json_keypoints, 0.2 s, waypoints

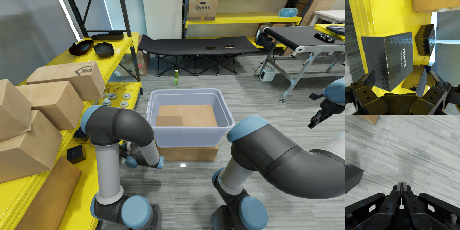R 334 -589 703, 0 0 -100, 43 -90 0, 1. L 401 523 317, 10 85 -51, 6 51 86, 85. Camera -120 77 1240, 69 3 -72, 2 -100 -2
{"right": {"points": [334.0, -589.1, 822.7, 329.4, -579.8, 702.7, 338.5, -599.0, 702.7]}, "left": {"points": [389.4, 420.3, 378.6, 404.6, 549.4, 362.1, 398.2, 496.0, 272.1]}}

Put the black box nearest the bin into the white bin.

{"right": {"points": [334.7, -589.0, 822.9, 330.3, -580.5, 702.9, 338.7, -598.6, 702.9]}, "left": {"points": [387.6, 411.9, 317.6, 398.3, 542.4, 320.7, 394.6, 502.8, 223.5]}}
